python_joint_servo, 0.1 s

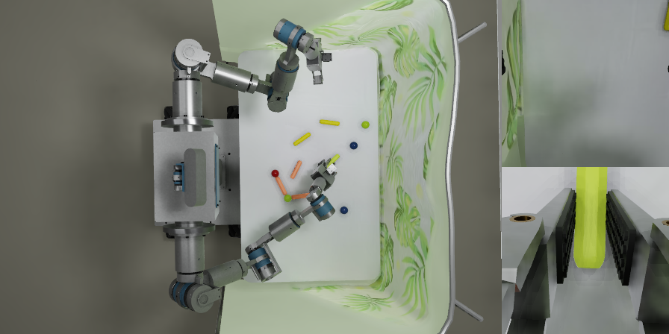R joints 145 -99 -125 -56 28 78 -7, 552 37 19, 35 32 -88, 68 -73 0, 18. L joints 13 106 61 102 61 -141 -124, 458 385 333, 28 2 -96, 2 -100 -2, 92. Camera 163 26 1991, 2 0 -100, 100 -2 2
right.servo_j([2.525, -1.722, -2.188, -0.986, 0.488, 1.366, -0.116])
right.gripper.move(0.018)
left.servo_j([0.222, 1.842, 1.058, 1.787, 1.071, -2.453, -2.161])
left.gripper.move(0.092)

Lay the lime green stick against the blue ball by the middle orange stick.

right.servo_j([2.535, -1.723, -2.184, -1.002, 0.490, 1.392, -0.110])
right.gripper.move(0.011)
